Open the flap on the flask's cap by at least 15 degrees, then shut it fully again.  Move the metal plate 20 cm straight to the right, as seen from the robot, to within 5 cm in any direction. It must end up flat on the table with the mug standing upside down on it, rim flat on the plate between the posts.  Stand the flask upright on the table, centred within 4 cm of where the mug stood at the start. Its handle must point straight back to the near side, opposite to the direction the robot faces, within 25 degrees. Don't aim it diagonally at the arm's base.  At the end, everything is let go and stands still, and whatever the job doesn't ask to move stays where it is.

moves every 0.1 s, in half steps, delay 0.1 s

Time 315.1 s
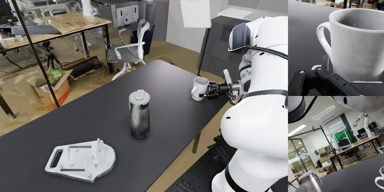C539 R578656456405524518518500598088e597546385

R499520503
R497516502
R497512502
R497506502
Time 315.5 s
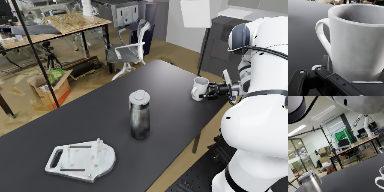C539 R578657456405526518519500598088e597546385

R500502500
hold
hold
hold
hold
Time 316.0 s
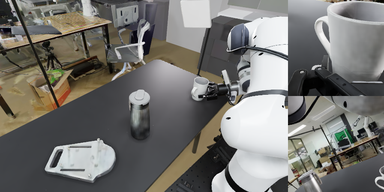C539 R578658457405527518519500598088e596546385

hold
hold
hold
R499498498499500503460
R499498498499500503460
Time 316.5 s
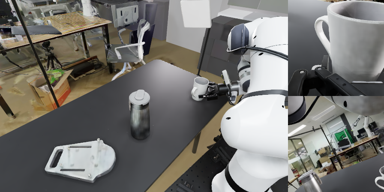C539 R578658457406527518519500598086e596546385

R499498498499500503460
R499498498499500503460
R499498498499500503460
R499498498499500503460
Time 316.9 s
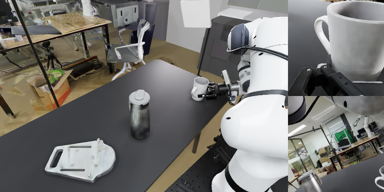C539 R578658457406527518519500598076e596546385

R499484498
R499470498
R494440494499498498490
R489412490499496494490
R475370478497490483490
R461340462495484473490
R446314448494480462490
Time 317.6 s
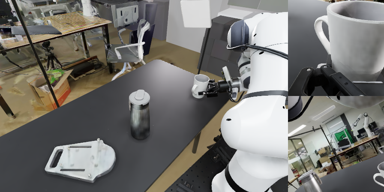C539 R578651457406531516516498599076e593540383

R438302439492478456490
R427302425495478449490
R423308413499478447490
R412326399506476440490
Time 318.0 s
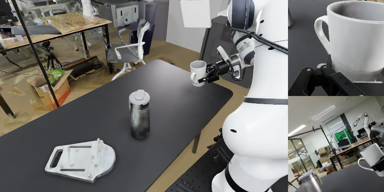C539 R570627453414551502502498600076e582518369

R407340390512474437490
R398360379517470431490
R393374375523468428490
R390386374529466427490
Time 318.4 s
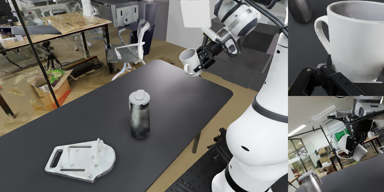C539 R556606441436577491483498599076e576500343

R391392379533464427490
R394396384536464427490
R398402391540464427490
R396412396546464428490
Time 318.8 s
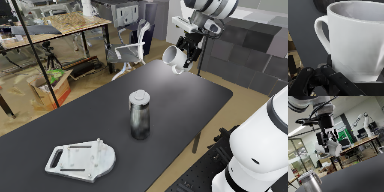C539 R537592423472596489460499592076e578493318

R392420401551464430490
R389434403557462436490
R389444403561462438490
R391456407566462442490
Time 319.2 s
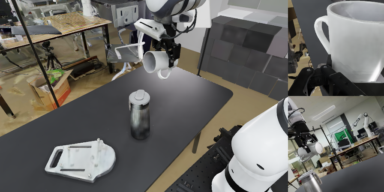C539 R517584406508599509441498581076e578493304

R391462411568460446490
R390466417570460449490
R386468419571458451490
R378472424572458453490
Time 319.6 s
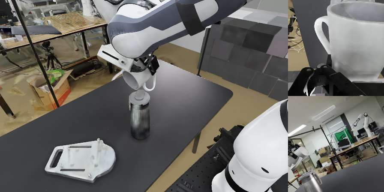C539 R499582390531585542424495565076e574493298

R365478426572458453490
R349498434566460458490
R336518439560462464490
R330554452550468475490
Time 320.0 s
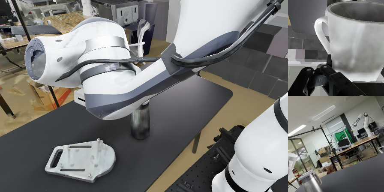C539 R483582375537555575411498545076e564495302

R329584462541474483490
R335614473533480489490
R342632477528484493490
R351636480527486495490
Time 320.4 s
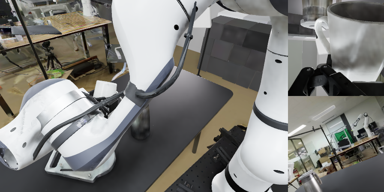C539 R463594367529532590405501531076e539503323

R354630478528488497490
R367614477528488497490
R379600477527490498490
R404582483523492500490
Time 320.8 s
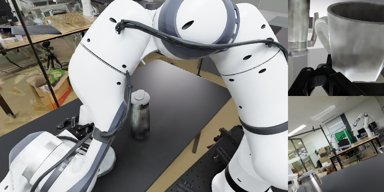C539 R446618364524521595403503524076e514525330

R423568488520492502490
R443552494516494504490
R456540501515494505490
R463528501513496506490
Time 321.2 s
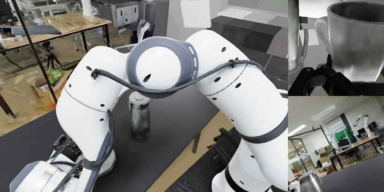C539 R439635362521514597402504521076e503542327

R468520501510496506490
R469506500510496506490
R469496500509496507490
R471504499504494507490
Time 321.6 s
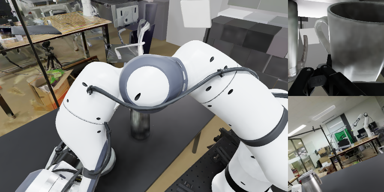C539 R439640362522511597402503522076e500549326

R471510499504494507490
R471516499501494506490
R472522500501494506490
R472522500500492507490
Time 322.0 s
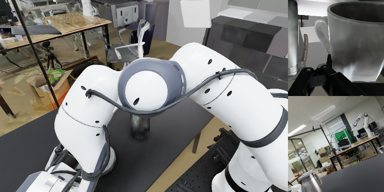C539 R438640362523509597403503523076e500550325

R472522500500492507490
R473522502499492505490
R473522502497492507490
R473522502497492507490
R473522502497492507490
R473522502497492507490
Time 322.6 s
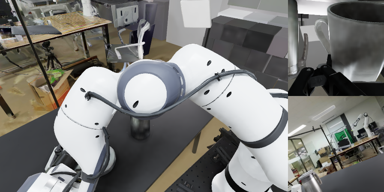C539 R438640362522508597403503522076e499551324

R475522501497494507490
R481522500496496505490
R485522498496496505490
R488520495495496503490
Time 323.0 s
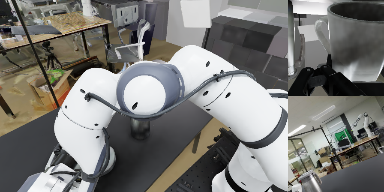C539 R436641363521507598402501521076e499551324

R489518493495496503490
R489518493495496503490
R489518493495496503490
R490518494495496503490
R490518494495496503490
R490518494495496503490
R490518494495496503490
R490518494495496503490
R490518494495496503490
R490518494495496503490
R488518488495496503490
R487520482495496503490
R486522476495496503490
R485524471495496503490
R486524469495498503490
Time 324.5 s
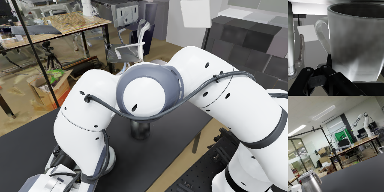C539 R436641362520507598402501520076e499552324

R489526469495498503490
R490526471495500503490
R491524473495500503490
R495518475
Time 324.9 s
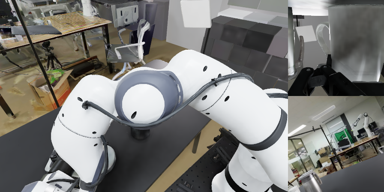C539 R434643358519507598402500519076e498554322

R496514477
R494514471494502501490
R494514466494502501490
R494514466494502501490
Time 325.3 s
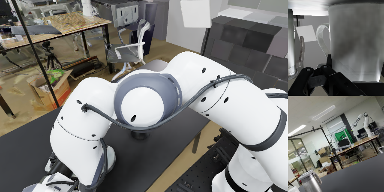C539 R434643357519507598402500519076e498555321

R492514467494500501490
R492514467493500500490
R493514469491500501490
R493514469491500501490
